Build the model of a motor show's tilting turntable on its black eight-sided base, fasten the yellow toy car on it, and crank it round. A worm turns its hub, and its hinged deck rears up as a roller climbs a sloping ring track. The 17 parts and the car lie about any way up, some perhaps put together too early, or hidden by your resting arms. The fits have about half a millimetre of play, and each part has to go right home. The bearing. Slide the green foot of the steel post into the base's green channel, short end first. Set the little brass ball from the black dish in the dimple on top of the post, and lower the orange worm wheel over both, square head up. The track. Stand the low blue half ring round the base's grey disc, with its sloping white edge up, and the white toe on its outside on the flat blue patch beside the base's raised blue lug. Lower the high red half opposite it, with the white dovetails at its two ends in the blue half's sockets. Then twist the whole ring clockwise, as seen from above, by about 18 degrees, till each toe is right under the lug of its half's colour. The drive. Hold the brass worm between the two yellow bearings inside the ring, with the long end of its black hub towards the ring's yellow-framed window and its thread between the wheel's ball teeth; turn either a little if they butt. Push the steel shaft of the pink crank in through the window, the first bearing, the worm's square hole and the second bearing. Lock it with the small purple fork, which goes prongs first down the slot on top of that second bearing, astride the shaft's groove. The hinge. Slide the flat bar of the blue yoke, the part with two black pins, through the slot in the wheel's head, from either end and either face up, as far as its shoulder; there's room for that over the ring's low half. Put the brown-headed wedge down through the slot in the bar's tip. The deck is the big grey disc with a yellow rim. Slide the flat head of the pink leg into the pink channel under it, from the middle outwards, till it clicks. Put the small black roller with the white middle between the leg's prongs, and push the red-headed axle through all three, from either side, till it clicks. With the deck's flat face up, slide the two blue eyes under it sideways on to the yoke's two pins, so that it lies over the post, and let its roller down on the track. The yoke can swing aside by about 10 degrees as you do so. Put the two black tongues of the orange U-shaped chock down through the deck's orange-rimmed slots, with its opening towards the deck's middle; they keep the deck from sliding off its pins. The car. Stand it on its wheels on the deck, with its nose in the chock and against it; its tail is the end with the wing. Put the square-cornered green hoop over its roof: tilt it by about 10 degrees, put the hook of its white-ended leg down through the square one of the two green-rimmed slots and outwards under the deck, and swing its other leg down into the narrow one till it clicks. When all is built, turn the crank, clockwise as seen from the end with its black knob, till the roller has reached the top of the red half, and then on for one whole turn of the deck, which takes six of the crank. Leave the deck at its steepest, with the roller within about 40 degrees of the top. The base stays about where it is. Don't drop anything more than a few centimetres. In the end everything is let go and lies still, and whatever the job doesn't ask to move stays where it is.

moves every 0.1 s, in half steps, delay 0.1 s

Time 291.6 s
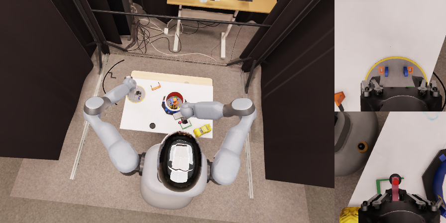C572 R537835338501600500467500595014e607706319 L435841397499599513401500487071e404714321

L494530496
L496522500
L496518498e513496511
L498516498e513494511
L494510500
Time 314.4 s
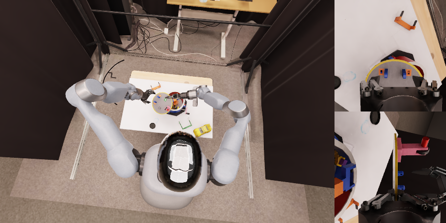C572 R501804380407536505464412469004e604717318 L478798377545587522555455570073e416656321

L463510522488472501460
R504500500488510503497 L450514533488464501460
R506500500474520504497 L450516535488462501479
R508502494466524504497 L452516533488464501490
R504498492468524506497 L454516533488464501500
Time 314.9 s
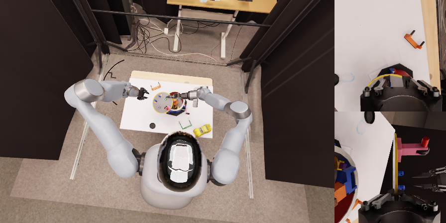C572 R502804381407536510463409483004e607717316 L467799383538589524533463587026e415656321

R504498492468522508497 L460518532490464501500
R505500490468522508497e517494489 L466520532492464500500
R506500492468522508497e518492491 L472522530492464498500
R508500492468522506497 L478522529492462498500
R506498494468522508497 L482522529494462498500
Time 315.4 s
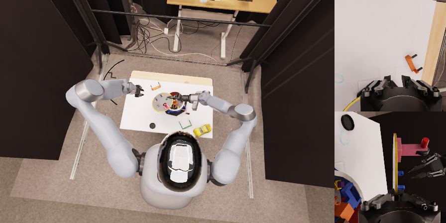C572 R505804380409535521469407518004e613716313 L458804391530591528501471596024e414660322

R504496492469522510497 L486522527494464496500
R504498492469522510497 L484524527494464496500
R506500492469522510497 L482524529494462498500
R504500492469520512497 L484522529494462498500
R504500492469520514497 L486522529494464498500
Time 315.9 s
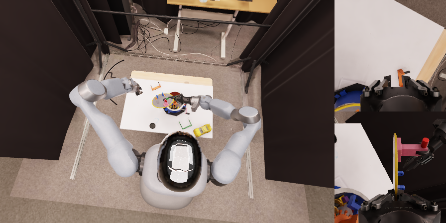C572 R507804380411534530483414549004e618716309 L453809398522592531467477592024e414666325

R504500492469520514497 L488524529496464498500
R506500494469520512497 L490524529496462498500
R504500494469520514497e519518475 L495524524496462496500
R504500494469520516497e520524471 L499522524498464496500e497536510
R503502490469520516497 L505524520500464496500e496538508
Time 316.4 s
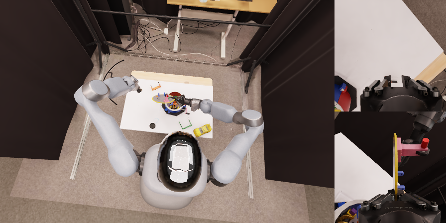C572 R509804380414533538505431572004e621718305 L450814405513593533437482576024e415673328

R504500492469518516497 L507524518502462496500
R502498492469518516497 L509524516502464496500
R504502494469518516497 L513524517500464496500
R504502492469516518497e513520477 L515524517500464494500
R504502494469516518497e513522475 L515524517502464494500
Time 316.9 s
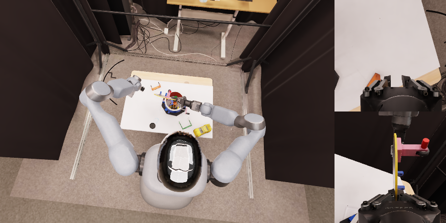C572 R512805379417533544527456585004e625721300 L451820410505593537414485549024e416682331

R504502494469518518497 L511524517502462496500
R502500494469516518497 L515524517502464496500
R502500492467514520497 L519522519504464496500e515544511
R504500494469514520497 L515524515504464496500e513546509
R504502494469514518497 L523526509504464494500
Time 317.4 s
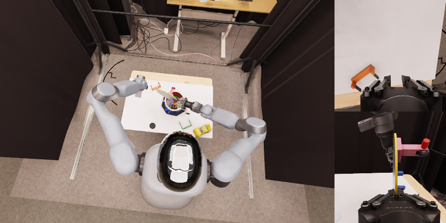C572 R514806379419533548546487588004e627725295 L453825415495592540402488517024e419691334

R502504492469514520497 L523526509504464494500
R502502494469514520497e505522478 L528526506506464494500
R502504494467512520497e507524476 L528524504508464494500
R502500496467512522497 L530526500508464494500
R502502498469512520497 L528526500508466494500
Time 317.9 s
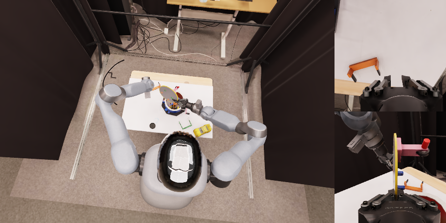C572 R515807378419533549557521580004e628729291 L458830417487590542402494482024e424700336

R504502496483506511497 L520516499504480496500
R502500496487506511497 L516514499502482496500
R502500498481508513497 L514512503504478496500e512532501
R500502496481506511497 L522516501504480496500e516534501
R500498498488502507497 L516514497502488498500
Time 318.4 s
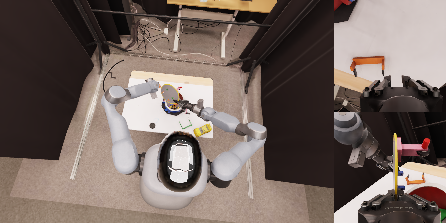C572 R516808378419534549559542569004e629731289 L462834417481588543408499461024e429707337

R500500498483506513497 L510508497
R502504498471510518497 L506504498
R504506496467510520497 L504502498
R504502500469510520497e499520482 L506502496
R506504500469510520497e499522480 L504502496
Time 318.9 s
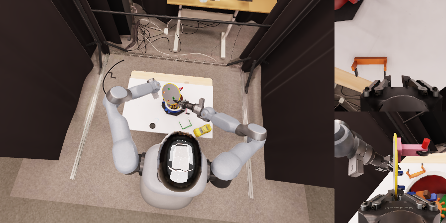C572 R517809377419534547557563552004e629732288 L463835418480588543409500458024e430709337

R504504498467510520497 L504502498
R502502500481506511497 L504502498
R500496500496502504497 L504502498
R498496500
R498496500
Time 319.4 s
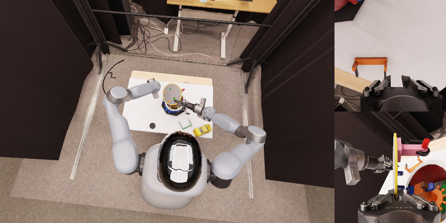C572 R518811377418535546553576537004e628735285 L464835417480588543409500458024e430709337

R496494500
R496494500
R496494500
R496494500
R496494500
R496496500
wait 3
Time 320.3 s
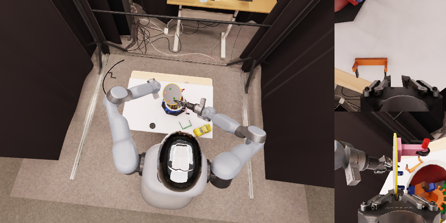C572 R518810377418534546552577537004e628735285 L464835417480588543409500458024e430710337

hold
R502502500486502507497
R504504498475506513497
R508506500471508516497
R508508498469508516497
R508514500480504509497
R504520500492502502497
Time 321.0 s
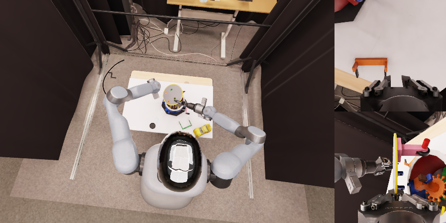C572 R519811377416533543544588517004e628736285 L464835417480588543409500458024e430710337

R502520498496502502497e494516494
R502514498e496514494
R502512498
R502512500
R502514498
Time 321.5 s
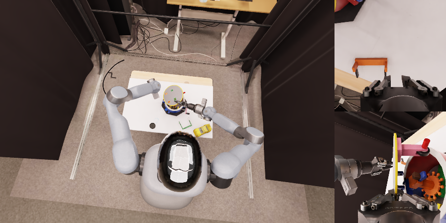C572 R520815377416533543543589514004e627739284 L464835417480588543409500458024e430710337

R502516498
R502512498
R500508498
R500504498
R500504496
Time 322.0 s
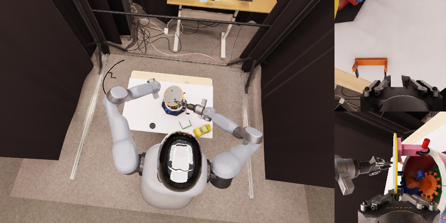C572 R520817377416533543542589514004e626740284 L464835417480588543409500458024e430710337

R500502496
R500502496
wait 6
R502502500
R504504498
R506504496
R506504494
R504502496
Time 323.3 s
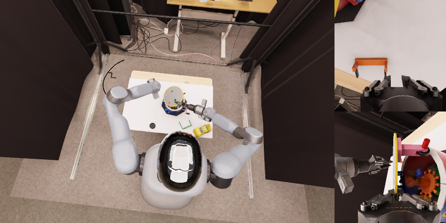C572 R520817376416533543543589514004e626740284 L464835417480588543409500458024e430710337

hold
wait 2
R500500498
R500498496
R502498494
R502500492
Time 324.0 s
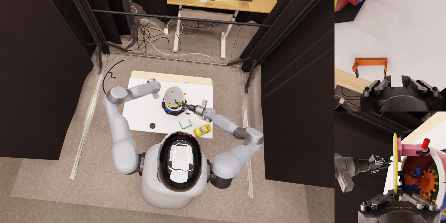C572 R521817375416533543543589514004e627739283 L464835417480588543409500458024e430710337

R502502492
R502502492
R502500494
R504500494
R502500496
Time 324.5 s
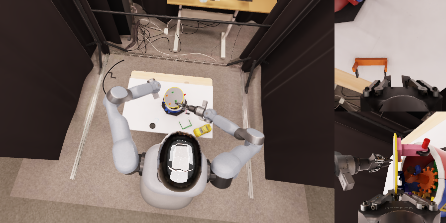C572 R521817373416533543543589514004e628739282 L464835417480588543409500458024e430710337

hold
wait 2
R502502500498494500497
R502502502498490500497
R504502504500490498497
R504502502500492500497
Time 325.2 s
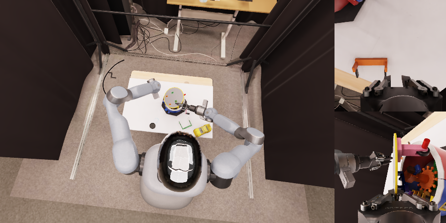C572 R522817373414533539542590515004e627739283 L464835417480588543409500458024e430710337

R504500500
R504500498
R504500496
R504500494
R500500500
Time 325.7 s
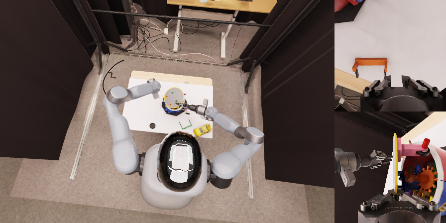C572 R522817373413533537541590516004e627738284 L464835417480588543409500458024e430710337

R500500500
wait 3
R502502502500492500497
R504504506500486500497
R504504506500490500497
R504502506
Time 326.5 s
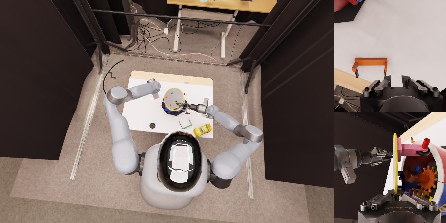C572 R523817373411533532540590519004e626738286 L464835417480588543409500458024e430710337

R504498500
R504498498
R504498496
R504500496
R504500496
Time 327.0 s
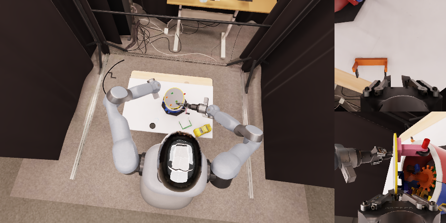C572 R523817372411533531540590519004e626738287 L464835417480588543409500458024e430710337

R504500494
R504500494
R504500494
hold
hold
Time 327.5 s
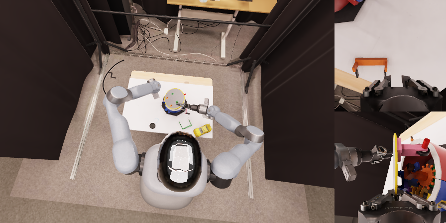C572 R524817371411533531540590519004e627737286 L464835417480588543409500458024e430710337

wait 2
R502502502498500504497
R504504502496500508497
R504506502495500510497
R502506502494502508497
R502504502496502506497
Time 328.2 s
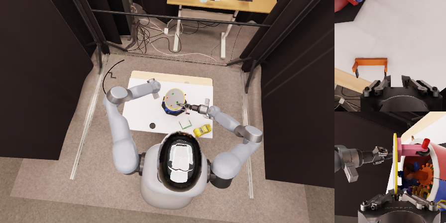C572 R525818371409529531535592517004e626739286 L464835417480588543409500458024e430710337

R502502502496500506497
hold
hold
hold
hold
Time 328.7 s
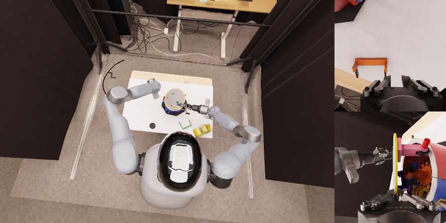C572 R525818371408526530532593516004e625740286 L464835417480588543409500458024e430710337

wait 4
R500500500500500500523
R500500500500500500523
R500500500500500500519
R500500502500500500506
hold
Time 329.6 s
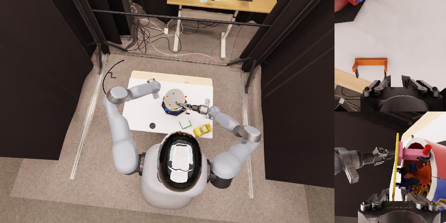C572 R525818371408526530532594515025e624740286 L464835417480588543409500458024e430710337

hold
hold
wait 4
R527492490 L514510499512500505500
R553486481 L530520498525500511500
R571486478 L541536486523502513500
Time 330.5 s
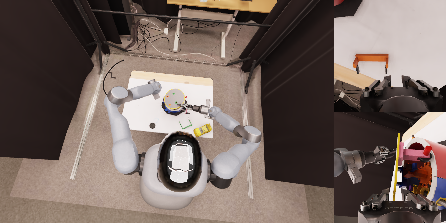C572 R528817370408526530531594515026e626739285 L465835419478584549410501457024e432711338

R565484476 L533538490521500511500
R547476481510500495500 L509532510512500507500
R533470486517500489500 L491532517
R501460490525498487500 L479524525
R484458497529498484500 L485520519e502528492
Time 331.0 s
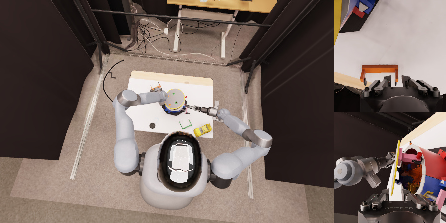C572 R541812366410528533537590523026e634732278 L470843419473577558409500458024e441720338

R480468497520498491500 L495514510e498522492
R484474497518498493500 L492510506
R490480501519498489500 L488506507
R488476501520498491500 L494506506
R490478501516500493500 L498506504
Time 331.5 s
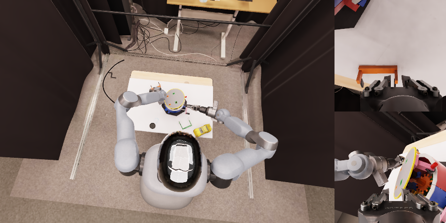C572 R538806366412531537545580539026e638728275 L468846422473577558409500458024e442724337

R492486498514500493500 L500504504
R492488500514500491500
R490488501514500491500e503504488
R490486501514500493500e503504486
R492490498514500493500
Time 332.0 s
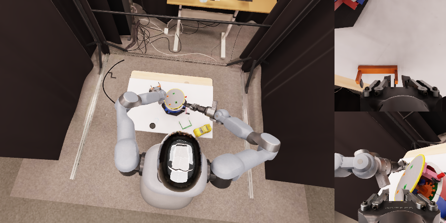C572 R536802366415532541550571549026e639727273 L468847422473577558409500458024e442724337

R496496498508500496500 L500500500500500500476
R498498498 L500500500500500500476
L500500500500500500484
L500500498500500500493
L500500498500500500493
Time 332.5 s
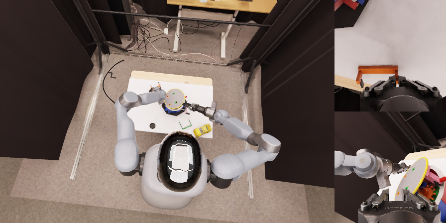C572 R535801366415532543552568552026e639727271 L468847422473577558409500458007e442723337

L500500500500500500493
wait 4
R492500500514500493500 L500474500
R486500501529500484500 L500450500
R478500495531498482500 L502426498498504502493
R478500493527498484500 L504422492494508502493
R484498495520498491500 L506446492494508502493
R484500495518498491500 L507448486490512505493
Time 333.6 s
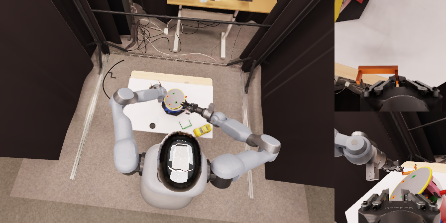C572 R532801367420532550559547565026e639727271 L469834421474578557408498461007e437714338

R484502499521500487500 L508442473484518509493
R482500497519498489500 L509434481486516509493e472452500
R482500495519498489500e496516494 L511436479486516509493e474456498
R484500499523500487500e494518492 L512438471482518507493
R482498497520500491500 L513438479486518507493
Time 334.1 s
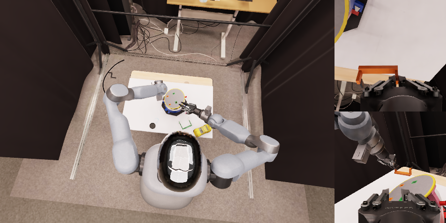C572 R529801367423531556563526573026e639729270 L472821415475583549404486476007e432703339

R482498497521498491500 L517440477486518507493
R484500499525498487500 L520446461482520509493
R484504497519498489500 L518448469486516509493
R482500497518498491500 L524456465486516509493
R484500499521500489500 L532460456484518509493e502476498
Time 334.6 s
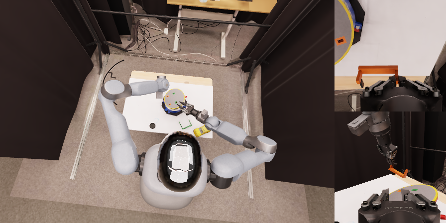C572 R526801368426527561564504576026e637732271 L476808407476588541403477494007e430691338

R484502497521500489500 L536460458486518507493e502480500
R484502495519498489500 L538466456486518507493
R484502497521498487500 L539468450484518507493
R484502499521500489500e490520497 L543470451486518507493
R482502497519498489500e490522495 L539472452486516507493
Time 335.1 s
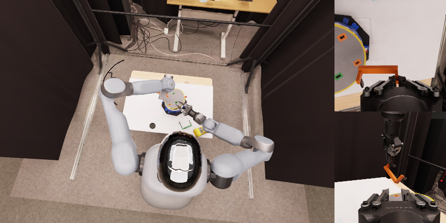C572 R523800368428522566563481575026e636734271 L485800395476592532405471513007e433686339

R486502499521500487500 L541474446486518509493
R490502503521500487500 L539472452488518507493
R484504499523500487500 L525482475492510504493
R482506501529500482500 L506492496e520472499
R478506499531498482500 L498496504e516472499
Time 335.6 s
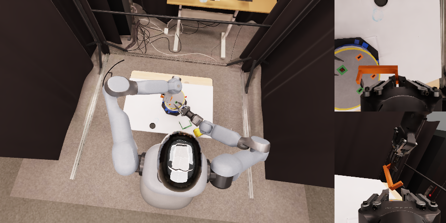C572 R519799368430516570559457569026e633739271 L493796384474593525409468527007e438682340

R482506501531500480500 L494494506
R484508501531500480500 L496496504
R480506499531498482500e480530497
R482508501533500480500e478532497
R484506503533502480500 Le508484498
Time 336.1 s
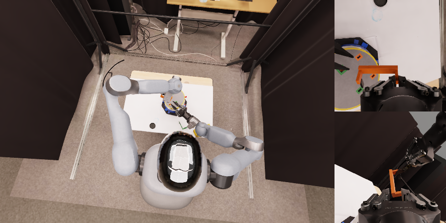C572 R513799368431506572548430552026e628745273 L493796384474593525409467527007e440679340

R482504509521500489500 Le510482497
R485506511508500496500
R489506513504500496500
R491502513
R493502512504500498500
